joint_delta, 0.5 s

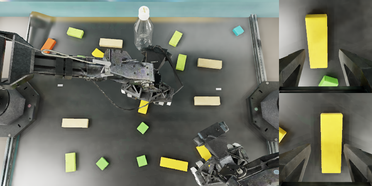R joints 39 5 38 -15 49 110, -154 -208 34, 18 11 -98, 48 -88 -1, 42. L joints 4 31 -7 0 64 -71, 35 -18 43, 0 -4 -100, -25 -97 4, 43. Camera -134 0 704, 27 1 -96, 2 -100 -1

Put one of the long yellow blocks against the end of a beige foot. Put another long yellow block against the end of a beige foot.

R505519513495476512501 L501524509502486498501
